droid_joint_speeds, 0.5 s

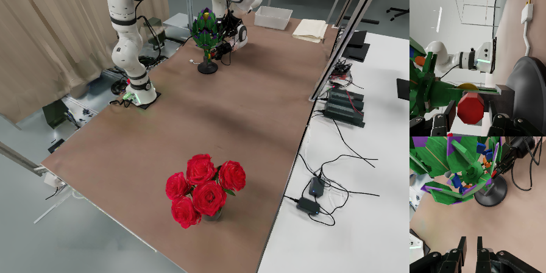R joints 24 12 11 -97 19 86 -85, 364 -149 329, -50 8 -86, 77 51 -39, 19. L joints 10 54 -46 -135 -89 125 -96, 209 25 93, -34 -94 1, -9 3 -100, 49. Camera 859 -1159 866, -32 51 -80, 86 50 -3

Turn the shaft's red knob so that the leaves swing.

[0.00, 0.00, 0.00, 0.00, 0.00, 0.00, 0.00, 0.78, 0.12, -0.04, 0.02, -0.05, 0.12, -0.04, -0.04, 0.45]
